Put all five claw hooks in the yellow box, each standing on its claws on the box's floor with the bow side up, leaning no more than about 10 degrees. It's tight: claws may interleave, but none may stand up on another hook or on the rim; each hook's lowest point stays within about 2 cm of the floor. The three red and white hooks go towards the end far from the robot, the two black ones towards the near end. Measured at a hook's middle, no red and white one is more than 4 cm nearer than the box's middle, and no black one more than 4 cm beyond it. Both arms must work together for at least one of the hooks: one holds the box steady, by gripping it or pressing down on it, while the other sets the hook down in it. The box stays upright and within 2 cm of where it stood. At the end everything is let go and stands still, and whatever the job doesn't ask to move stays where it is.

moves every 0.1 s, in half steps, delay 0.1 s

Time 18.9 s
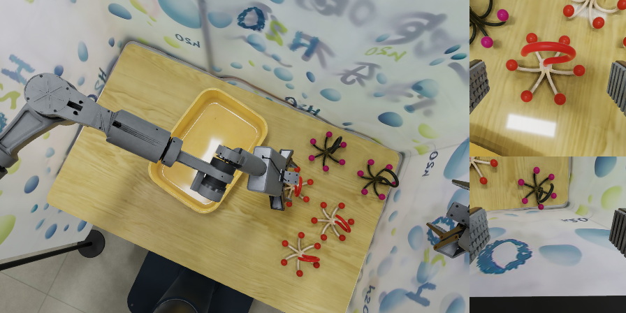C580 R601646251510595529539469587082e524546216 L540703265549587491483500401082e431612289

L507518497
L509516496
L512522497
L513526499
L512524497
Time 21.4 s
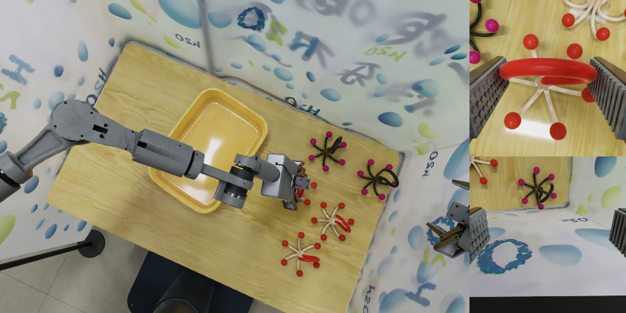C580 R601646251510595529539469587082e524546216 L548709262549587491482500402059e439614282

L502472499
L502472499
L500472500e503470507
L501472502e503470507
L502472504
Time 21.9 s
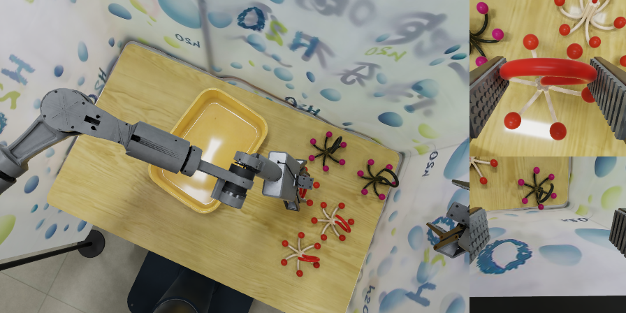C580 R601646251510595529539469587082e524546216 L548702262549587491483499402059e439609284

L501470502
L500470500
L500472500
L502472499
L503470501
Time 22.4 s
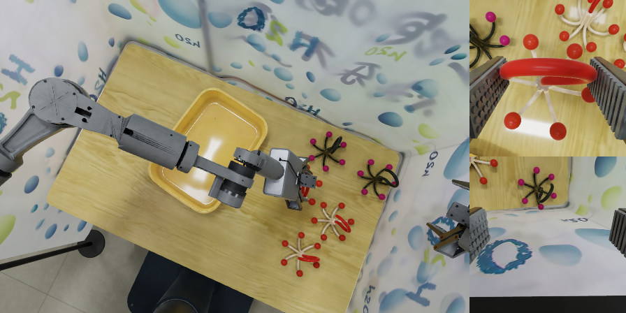C580 R601646251510595529539469587082e524546216 L548695262549587491483500402059e439603285

L503470501
L500472500
L500480500
L501490502
L500498500
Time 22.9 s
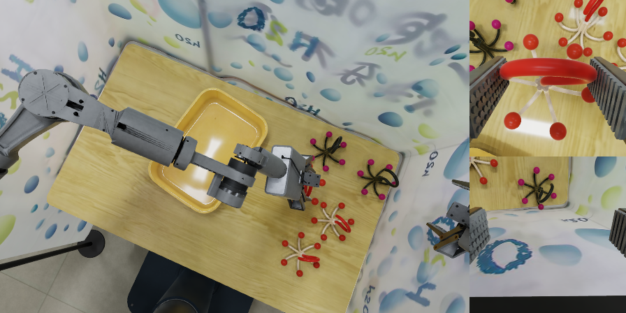C580 R601646251510595529539469587082e524546216 L548688262549587491483500402059e438600286

hold
hold
L497502497e498506501
L487508495499500503490e491522504
L475512493497498503490e481540510
L467516494494496502490e467560514
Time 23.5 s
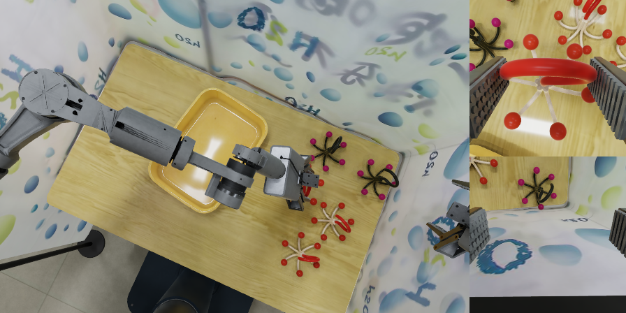C580 R601646251510595529539469587082e524546216 L546689262548587491483500401059e436603287

L460516504494492502490e457576516
L457514520496486500490e447586514
L450510541497480497490e437594509
L445506565497474497490e431596501
L438504585499468498490e428596494
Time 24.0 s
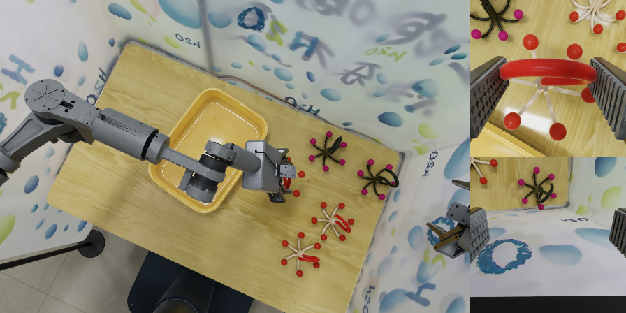C580 R601646251510595529539469587082e524546216 L534692269549587496495498400059e423623290

L426506603499460498490e427592487
L418508608499458498490e426582484
L412510606502460499490e431570481
L414510595502462499490e439558480
L429510569500470500490e454542483
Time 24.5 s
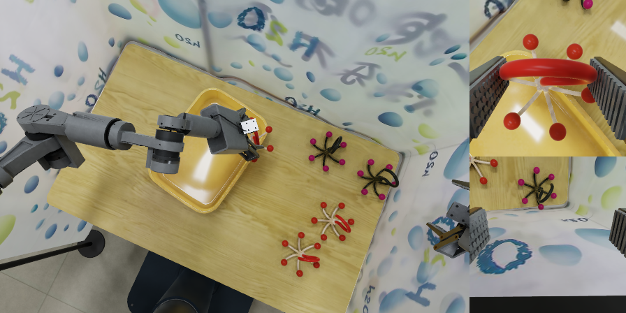C580 R601646251510595529539469587082e524546216 L513693297548587515531500405059e406644287

L456508540500482500490e474524489
L484504513500494500490e490510496
hold
hold
hold
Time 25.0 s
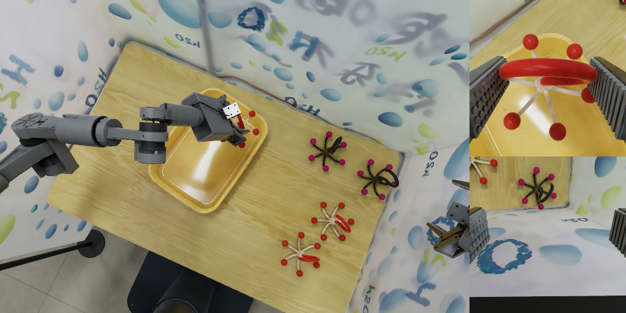C580 R601646251510595529539469587082e524546216 L505694305545587521542500409059e400649285

hold
L501510502
L499524503
L498528501
L498528501
L500520500
L499520498
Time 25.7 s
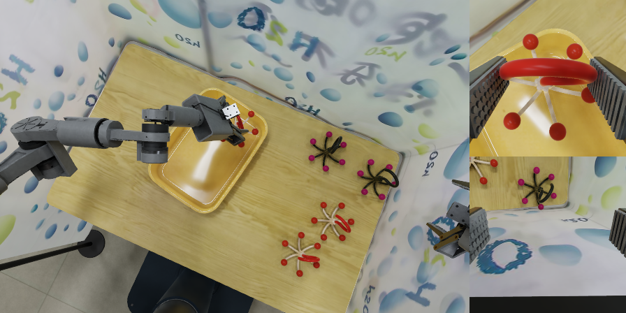C580 R601646251510595529539469587082e524546216 L505700306545587521542500409059e398651283

L500526500
L498528501
L497522499
L499524498
L500528500
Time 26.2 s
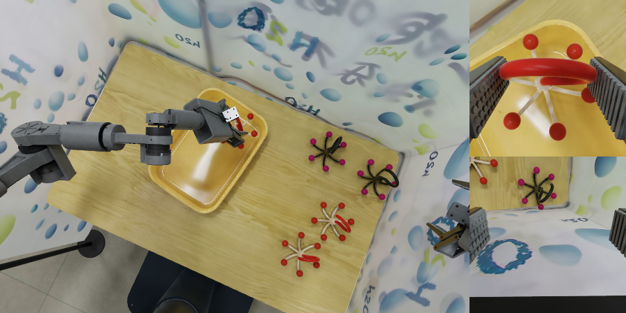C580 R601646251510595529539469587082e524546216 L505706306545586521542500409059e397654281

L500528500
L499520498
L499520498
L500526500
L499518498
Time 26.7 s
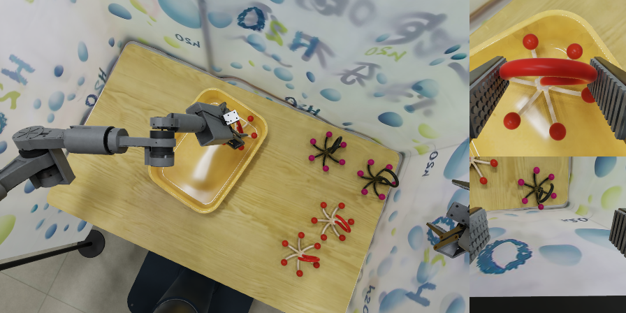C580 R601646251510595529539469587082e524546216 L505712306545586521542500409059e396656280

L499514498
L500516500
L500510500500500500518
L499504498500500500518
L499502498500500500517
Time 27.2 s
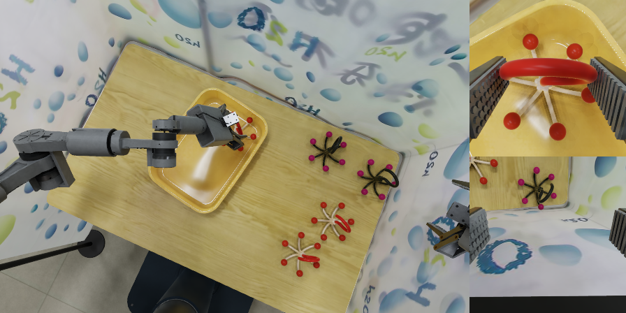C580 R601646251510595529539469587082e524546216 L504716306545587522542501409064e396657278

L500500500500500500508e499494507
Le499494507
hold
hold
L495490498
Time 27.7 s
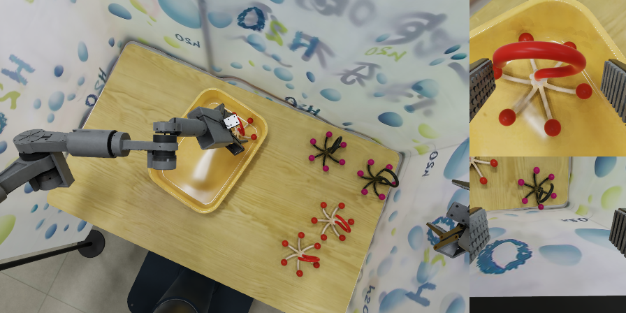C580 R601646251510595529539469587082e524546216 L505717305545587521542500409075e396657278

L489480494
L489476494
L487476495
L490480498
L492480497
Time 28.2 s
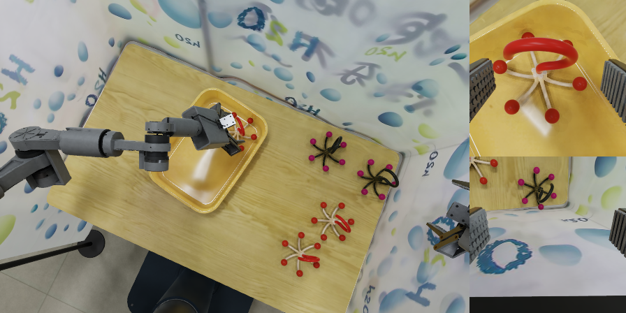C580 R601646251510595529539469587082e524546216 L502711304545587521542500409075e394656280

L494476496
L494474496
L492474497
L492474497
L492474497
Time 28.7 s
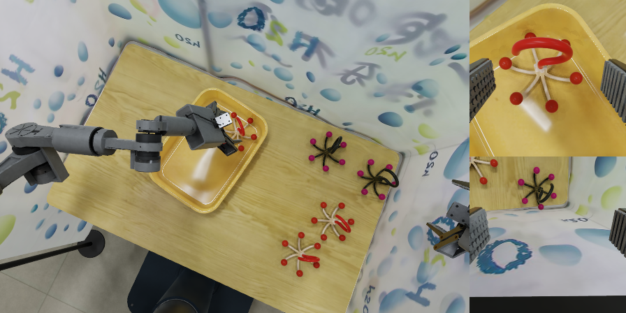C580 R601646251510595529539469587082e524546216 L500705302545587521542500409075e393655281

L497484499
L500484500500500500490
L500476500498498501490
L503472501499498498492
L503472501
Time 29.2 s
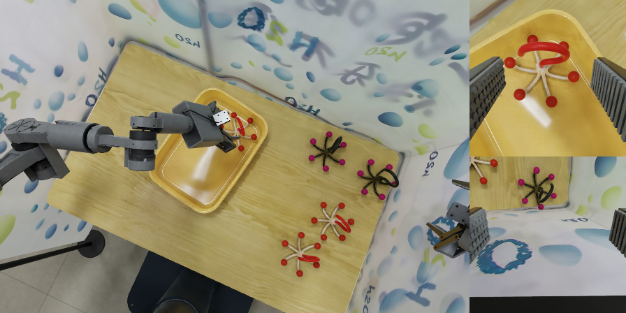C580 R601646251510595529539469587082e524546216 L499699302545587521542500409063e394653283

L500472500
L500482500
L500494500
hold
hold
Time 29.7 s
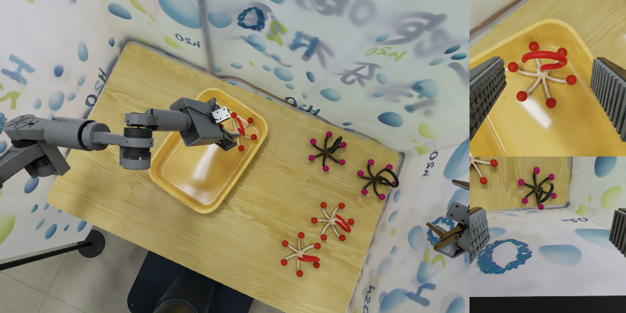C580 R601646251510595529539469587082e524546216 L499694302546586521542499409063e395651285

hold
L510498493e506494504
L536490476503504497500e519488505
L569482452507510491500e535484505
L594476425507512486500e550476505
L611476397506516484500e564466503
L617476375507520482500e572458502
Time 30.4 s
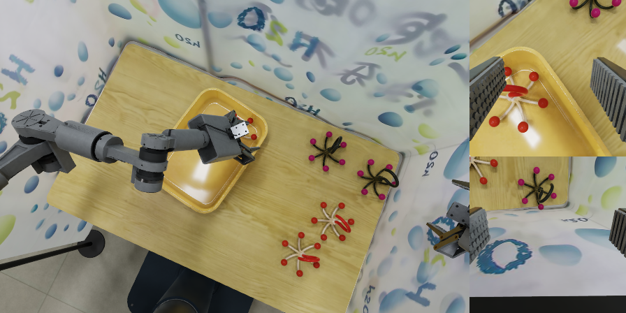C580 R601646251510595529539469587082e524546216 L515690291554582521537500407063e403646286

L611482351507526482500e579454497
L595494339506528484500e581450492
L575508332505530487500e581446487
L551524333505532491500e577444483
L527538343502532495500e571448479
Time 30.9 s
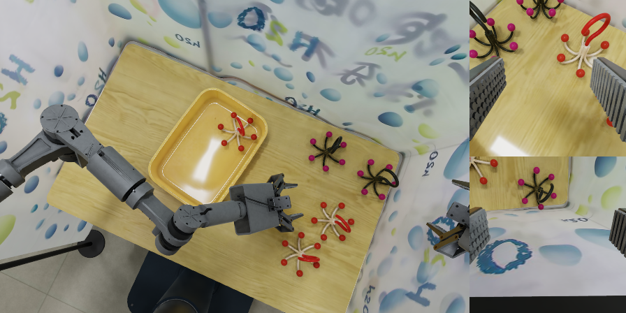C580 R601646251510595529539469587082e524546216 L541689249570571509514499401063e424634284

L507548367502528499500e562450478
L490554394502524504500e553456477
L481550419502520506500e543464480
L482542447502516506500e532474482
L489526474503508503500e518484490
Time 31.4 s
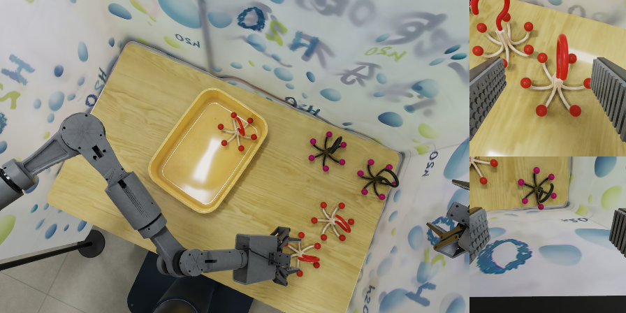C580 R601646251510595529539469587082e524546216 L541701218570572493491499400063e438623279

L495510493e507494495
hold
hold
hold
hold
L508508499500500500482
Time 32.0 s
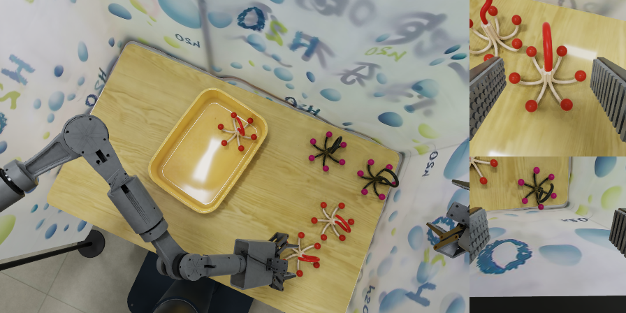C580 R601646251510595529539469587082e524546216 L540703215569572492489500401063e440621277

L516518497500500500482
L518520497500500500488
L516520497500500500505
L516520497
L517520499
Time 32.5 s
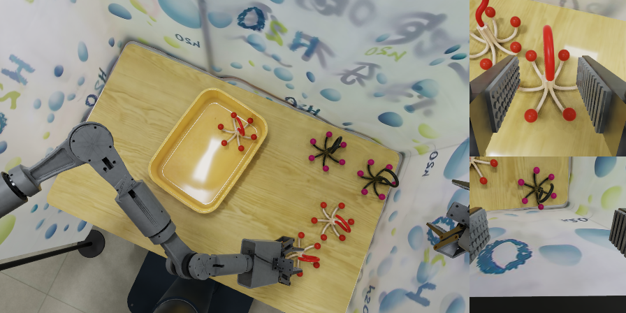C580 R601646251510595529539469587082e524546216 L545707215569572492489500401044e442623274

L519520499
L514516498
L514516496
L516520497
L510514498
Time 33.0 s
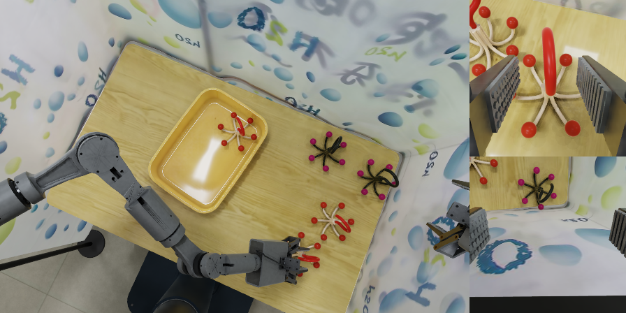C580 R601646251510595529539469587082e524546216 L550711215569572492489500401044e444625270

L502504499500500500460
L500500500500502500460
L500500500500500500469
L498500501500500500489
L499500498498500501493
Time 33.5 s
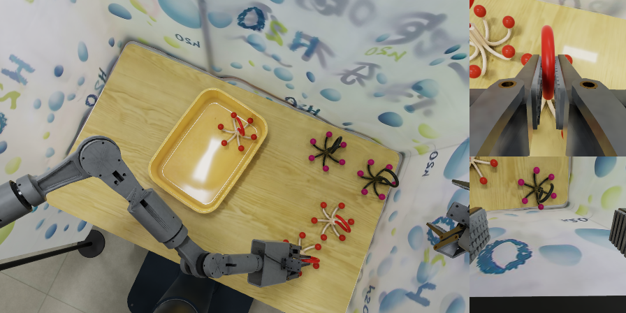C580 R601646251510595529539469587082e524546216 L550713214569572492488500401008e444626269

L501500502500500500493
L500500500500500500493
L498488501
L500476500
L500474500
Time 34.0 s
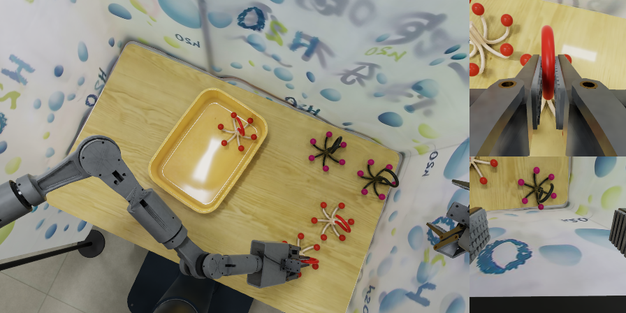C580 R601646251510595529539469587082e524546216 L549712213569572491488499401008e444625269

L500472500
L501472502
L503472501
L503472501
L502470499
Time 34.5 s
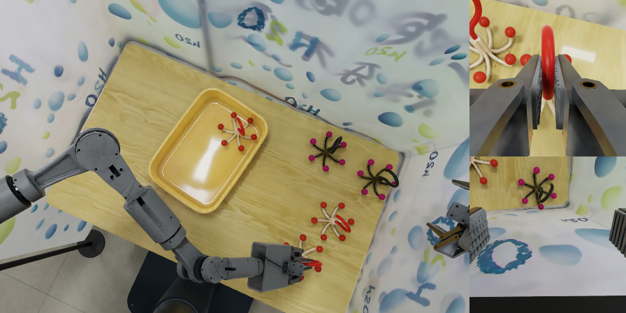C580 R601646251510595529539469587082e524546216 L550705213569572491488499401008e446620271

L500472500
L500474500
L500472500
L502472499
L503472501
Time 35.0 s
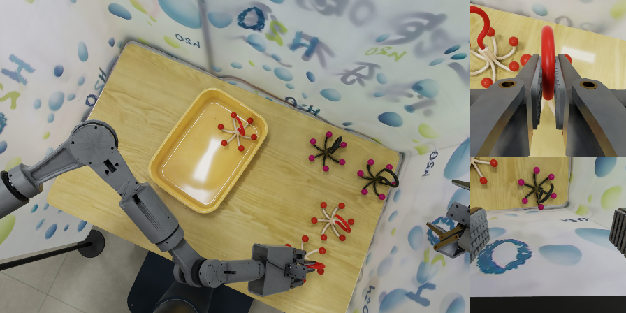C580 R601646251510595529539469587082e524546216 L550697213569572491488499401008e447614273

L501470502
L500470500
L502472499
L502472499
L500470500
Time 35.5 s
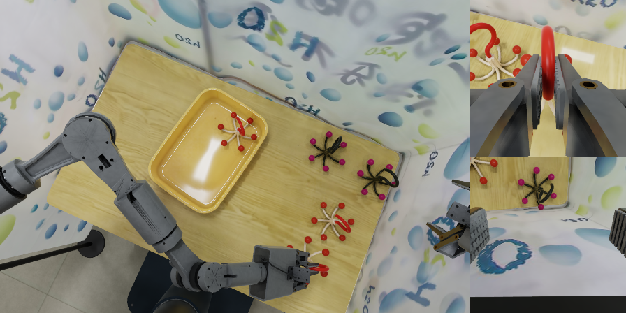C580 R601646251510595529539469587082e524546216 L550690213569572491488499401008e448608274

L500470500
L503470501
L503480501
L500492500
Le504488498
